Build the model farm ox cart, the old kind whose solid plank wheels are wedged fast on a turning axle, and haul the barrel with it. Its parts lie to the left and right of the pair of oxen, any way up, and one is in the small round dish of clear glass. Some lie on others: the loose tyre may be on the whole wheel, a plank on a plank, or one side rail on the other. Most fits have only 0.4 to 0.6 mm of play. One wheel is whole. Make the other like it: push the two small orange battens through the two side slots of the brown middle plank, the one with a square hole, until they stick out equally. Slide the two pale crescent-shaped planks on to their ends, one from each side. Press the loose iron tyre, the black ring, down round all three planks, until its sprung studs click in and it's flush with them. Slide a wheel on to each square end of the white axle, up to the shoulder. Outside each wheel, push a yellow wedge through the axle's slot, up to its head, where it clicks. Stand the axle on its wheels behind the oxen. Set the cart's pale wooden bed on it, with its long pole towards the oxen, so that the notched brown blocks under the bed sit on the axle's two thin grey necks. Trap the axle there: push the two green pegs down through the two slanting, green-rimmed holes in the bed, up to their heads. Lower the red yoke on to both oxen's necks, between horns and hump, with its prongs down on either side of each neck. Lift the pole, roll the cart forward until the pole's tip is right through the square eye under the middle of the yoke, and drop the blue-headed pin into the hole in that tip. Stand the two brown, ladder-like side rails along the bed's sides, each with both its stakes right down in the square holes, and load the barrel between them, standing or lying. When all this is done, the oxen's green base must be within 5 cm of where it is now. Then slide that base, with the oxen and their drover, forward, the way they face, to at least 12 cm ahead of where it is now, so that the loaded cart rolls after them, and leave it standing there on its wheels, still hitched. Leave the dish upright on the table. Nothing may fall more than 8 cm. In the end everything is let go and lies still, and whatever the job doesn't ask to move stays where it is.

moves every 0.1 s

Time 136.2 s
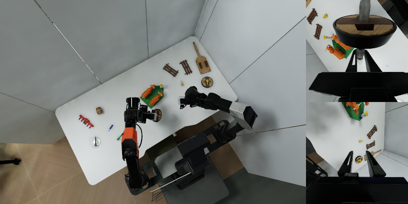C577 R557813331473586542487453587034 L498831304553583517488527404020

R509502506496507499500
R508502505497506499500
R508502504497506499500
R508502505497506499500
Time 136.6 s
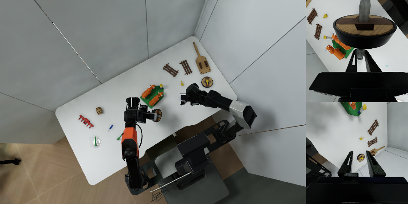C577 R559813333476588541495456590034 L498831304553583517488527404020

R508502505497506499500
R509502505497506499500
R508502505497506500500
R506501502498504499500
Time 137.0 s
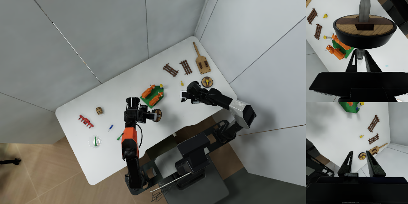C577 R561813335479589540502459591034 L498831304553583517488527404020

R504501500
R502502499
R502502499
R502502499
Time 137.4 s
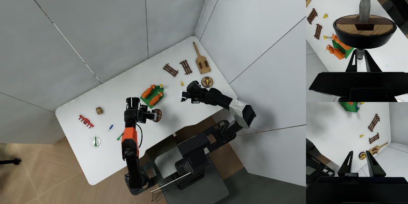C577 R561813335479589540502460592034 L498831304553583517488527404020

R502501499
hold
hold
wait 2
R507500507497508501500
